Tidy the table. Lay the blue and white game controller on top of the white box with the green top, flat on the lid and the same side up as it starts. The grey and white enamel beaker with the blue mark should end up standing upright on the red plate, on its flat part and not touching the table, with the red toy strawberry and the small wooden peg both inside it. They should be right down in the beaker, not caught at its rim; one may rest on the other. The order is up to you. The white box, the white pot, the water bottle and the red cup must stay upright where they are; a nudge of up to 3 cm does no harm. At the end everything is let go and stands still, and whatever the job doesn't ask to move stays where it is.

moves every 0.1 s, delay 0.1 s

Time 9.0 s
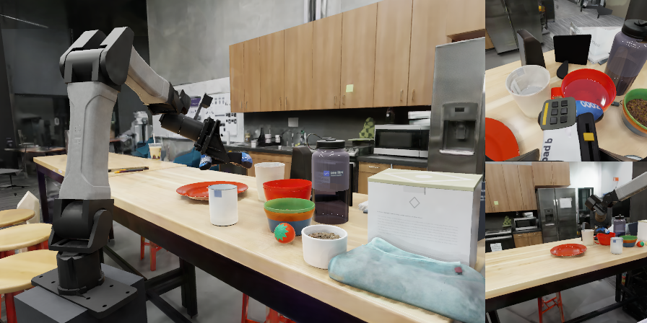C507 R488523469588543519521498402065

R517440479508513496490
R522436479510514495490
R526440476510514494490
R527448473508514495490
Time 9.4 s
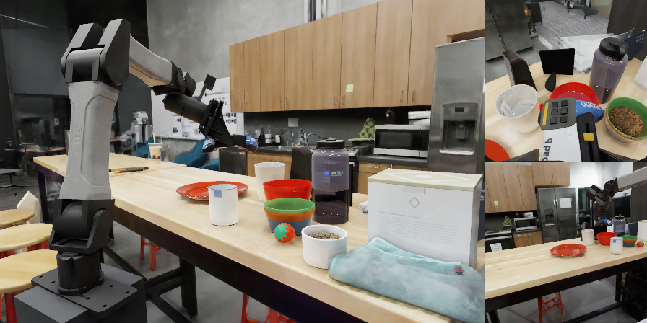C507 R493511464590543510511499401065

R528455470506513495490
R530458470506512495490
R531463468505510495490
R531466466504510495490
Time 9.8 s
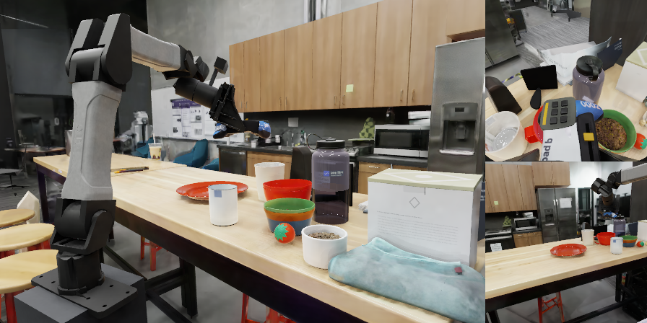C507 R503502456591542500499502400065

R529467465503508496490
R528465466504507496490
R528465466504506496490
R528465466504506495490
